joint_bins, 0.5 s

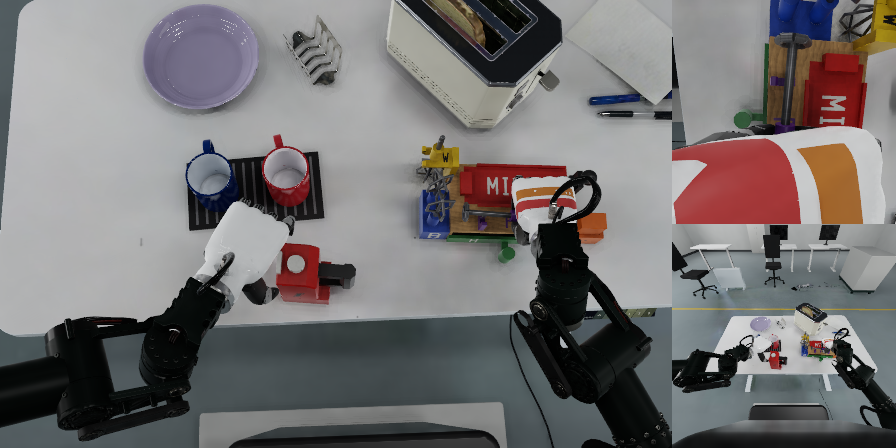R joints 19 -9 68 94 -134 46 -44, 436 -241 91, 11 21 -97, 99 -2 11, 15, tips -49 112 194, -57 150 212, -55 106 159, -75 108 152, -96 111 146. L joints -62 41 1 -116 99 0 44, 365 103 170, -5 -51 -86, 96 -27 10, 73, tips 32 91 188, 35 193 196, 42 129 142, 58 138 132, 77 146 123. Camera 166 35 1075, 26 -1 -97, -3 -100 0

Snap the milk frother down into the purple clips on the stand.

126 128 124 122 124 120 132 1 128 128 128 128 128 128 128 128 128 128 128 128 128 128 128 131 128 124 128 130 125 128 198 128 128 128 128 128 128 128 128 128 128 128 128 128 128 128
